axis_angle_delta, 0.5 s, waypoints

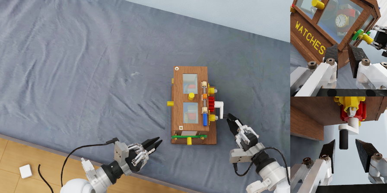R 505 -96 127, 69 69 -23, 25 7 96, 31. L 380 101 113, 77 -64 -1, -55 -67 50, 15. Camera 85 59 1417, 31 9 -95, 27 -96 0

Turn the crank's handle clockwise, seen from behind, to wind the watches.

right position: 0.9 0.7 -0.2; rotation: -0.82 -0.15 -0.56 0.1; gripper: 0.0
left position: 0.0 0.0 0.0; gripper: 1.5
